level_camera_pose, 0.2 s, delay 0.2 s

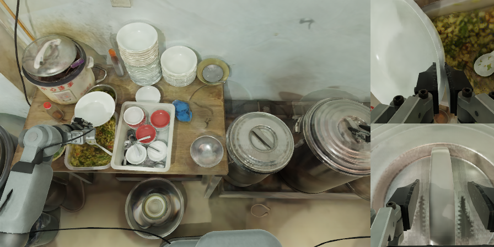R 766 994 440, -18 70 69, 97 0 25, 53. L -394 913 414, 5 83 55, -9 55 -83, 7. Camera 1095, 0 91 42, 100 0 0
R692748360482570569597500525053 L401728353505583555491555417007

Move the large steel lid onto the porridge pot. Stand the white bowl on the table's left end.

R686739358480571568596501528055 L385729352500584555500555416000
